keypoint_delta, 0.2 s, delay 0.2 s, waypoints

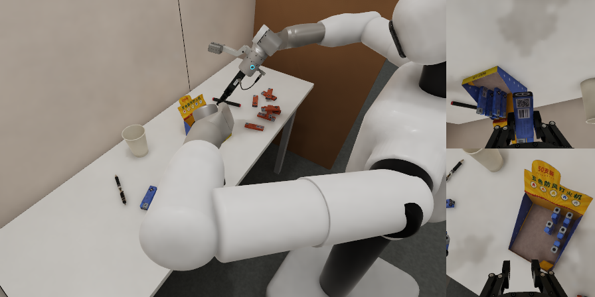R -15 562 746, -58 80 -16, 18 31 93, 29. L -81 604 569, -16 82 56, -94 5 -34, 25. Camera 750, -1 74 67, 100 1 0

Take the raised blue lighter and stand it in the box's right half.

R493468514526473431502495433 L536484515511471538465473522
